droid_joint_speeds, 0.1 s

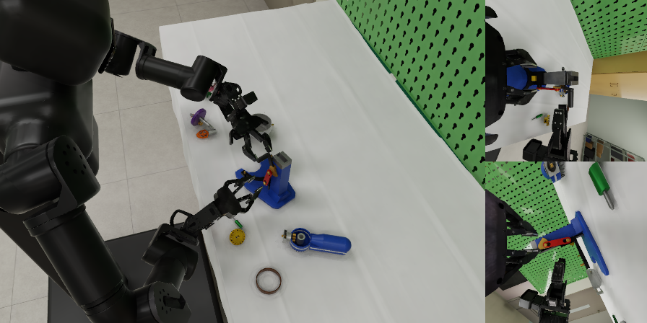R joints -21 -41 87 -93 127 49 29, 421 -63 140, 91 42 2, -39 83 40, 27. L joints -18 39 -39 -99 24 25 -34, 475 56 122, 35 -80 -50, -92 -40 0, 48. Camera 242 -662 1050, 14 60 -79, 97 -23 0

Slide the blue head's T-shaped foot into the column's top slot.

[0.00, 0.00, 0.00, 0.00, 0.00, 0.00, 0.00, 0.75, 0.00, 0.00, 0.00, 0.00, 0.00, 0.00, 0.00, 0.55]
